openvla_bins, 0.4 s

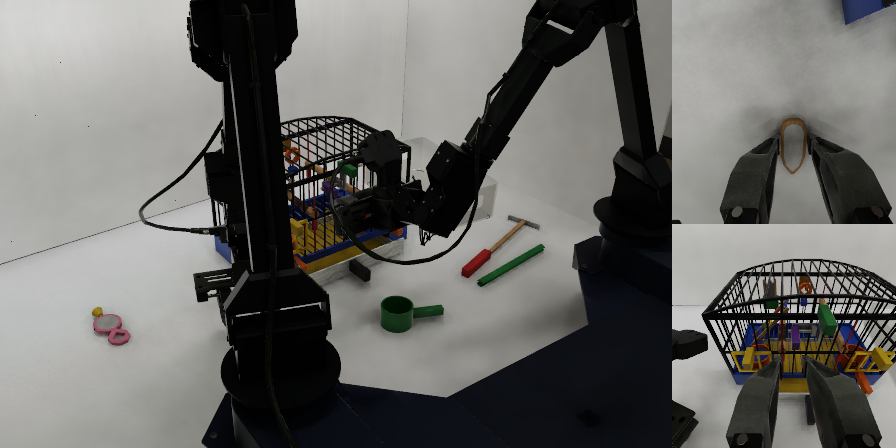R 11 -31 1074, -55 -13 82, 81 -30 50, 21. L -126 162 1028, 0 88 48, 96 -13 23, 29. Camera 668, 0 -87 -50

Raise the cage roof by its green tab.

147 104 123 126 130 127 98 128 128 128 128 128 128 0
